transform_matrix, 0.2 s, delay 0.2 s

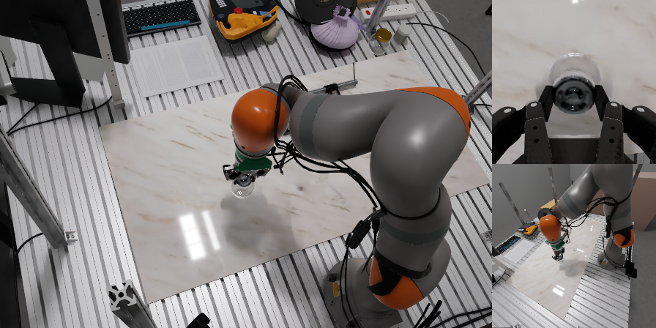R 421 235 81, 0 0 -100, -17 -98 0, 52. Camera -64 549 1348, 38 -24 -90, -33 -94 11
matrix: 0.985 -0.173 0.000 0.421 -0.173 -0.985 -0.004 0.235 0.001 0.004 -1.000 0.081; gripper: 0.052

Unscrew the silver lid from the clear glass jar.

matrix: 0.771 0.637 0.000 0.422 0.637 -0.771 0.000 0.236 0.001 0.000 -1.000 0.081; gripper: 0.012
